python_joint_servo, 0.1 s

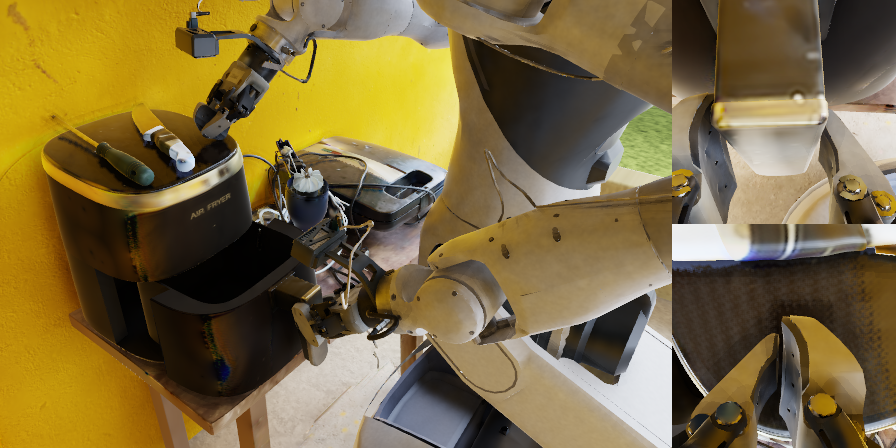R joints -22 -91 11 -81 -25 9 57, 405 252 317, 24 67 -70, 94 -34 0, 0. L joints 163 -88 -95 -122 83 -3 7, 168 304 129, 85 5 -52, 5 -100 0, 42. Camera -204 737 619, 52 -68 -52, -80 -61 0
right.servo_j([-0.392, -1.587, 0.198, -1.414, -0.436, 0.150, 0.987])
right.gripper.move(0.000)
left.servo_j([2.843, -1.531, -1.658, -2.129, 1.448, -0.051, 0.122])
left.gripper.move(0.042)

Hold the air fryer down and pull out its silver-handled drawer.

right.servo_j([-0.398, -1.586, 0.190, -1.406, -0.436, 0.150, 0.991])
left.servo_j([2.890, -1.534, -1.657, -2.122, 1.451, -0.057, 0.174])
left.gripper.move(0.000)
